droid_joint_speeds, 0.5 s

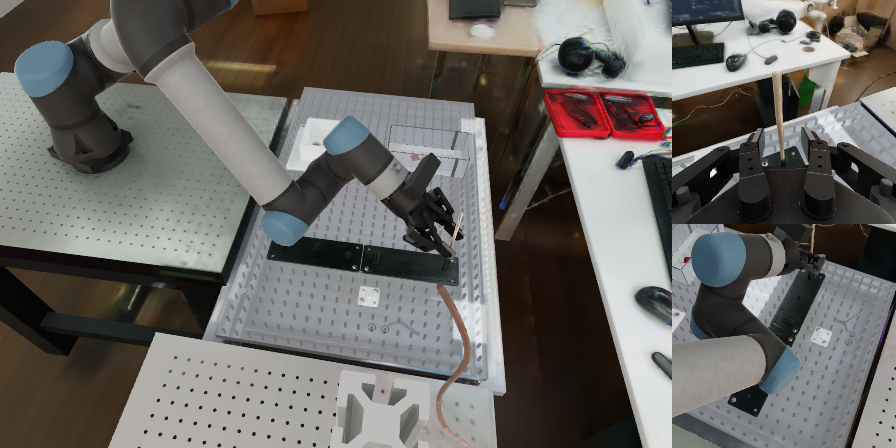R joints -186 -33 81 -193 -88 -1, 888 50 98, 82 -5 -57, -7 -100 0, 40. Camera 896 -470 751, -27 56 -78, 90 43 0

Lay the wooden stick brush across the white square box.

[0.00, 0.00, 0.00, 0.00, 0.00, 0.00, 1.00]
